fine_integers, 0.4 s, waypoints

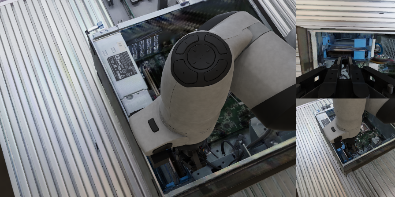R 489 38 205, 0 0 -100, -20 -98 0, 12. Camera 673 184 891, -26 -36 -90, -80 59 0
48943,3752,20471,-31235,3132,24,1242

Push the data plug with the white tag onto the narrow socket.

49158,3794,20358,-31275,3157,-37,21
